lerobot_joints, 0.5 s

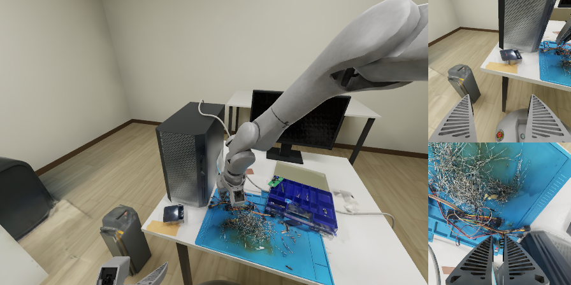R joints 45 -5 -149 -98 -12 3 27, 419 -27 63, 36 7 -93, -19 98 0, 21. L joints 143 0 1 -158 1 35 1, 147 233 67, 76 2 -65, 2 -100 -1, 119. Base. Camera -115 24 641, 87 0 -50, 0 -100 0
{"right_j1.pos": 45.3, "right_j2.pos": -5.2, "right_j3.pos": -148.9, "right_j4.pos": -98.1, "right_j5.pos": -11.7, "right_j6.pos": 2.8, "right_j7.pos": 27.5, "right_grip.pos": 18, "left_j1.pos": 142.9, "left_j2.pos": -0.4, "left_j3.pos": 1.0, "left_j4.pos": -157.7, "left_j5.pos": 1.0, "left_j6.pos": 35.1, "left_j7.pos": 1.2, "left_grip.pos": 99, "forward.pos": 0.0, "left.pos": 0.0, "turn_left.pos": 0.0}

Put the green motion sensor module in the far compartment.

{"right_j1.pos": 47.4, "right_j2.pos": -8.1, "right_j3.pos": -148.9, "right_j4.pos": -101.3, "right_j5.pos": -7.6, "right_j6.pos": 0.2, "right_j7.pos": 30.1, "right_grip.pos": 14, "left_j1.pos": 142.9, "left_j2.pos": -0.4, "left_j3.pos": 1.0, "left_j4.pos": -157.7, "left_j5.pos": 1.0, "left_j6.pos": 35.1, "left_j7.pos": 1.2, "left_grip.pos": 99, "forward.pos": -0.2, "left.pos": -0.2, "turn_left.pos": 0.0}
